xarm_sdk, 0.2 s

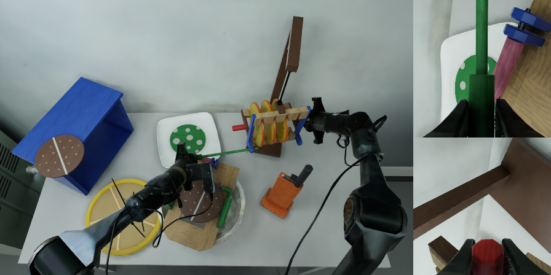R 522 -307 188, 61 40 -69, -71 -11 -69, 17. L 384 49 170, 71 -25 -66, -70 -12 -71, 16. Camera -2 -11 944, 51 2 -86, 0 -100 -2
right.set_servo_cartesian([522.4, -307.1, 188.2, -134.6, 12.5, -69.0])
right.set_gripper_position(144)
left.set_servo_cartesian([384.2, 49.2, 169.9, -132.9, -14.9, -96.0])
left.set_gripper_position(140)

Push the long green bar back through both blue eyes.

right.set_servo_cartesian([522.4, -307.2, 188.2, -134.7, 12.5, -69.0])
right.set_gripper_position(0)
left.set_servo_cartesian([389.8, 13.4, 170.8, -132.9, -14.9, -95.9])
left.set_gripper_position(0)
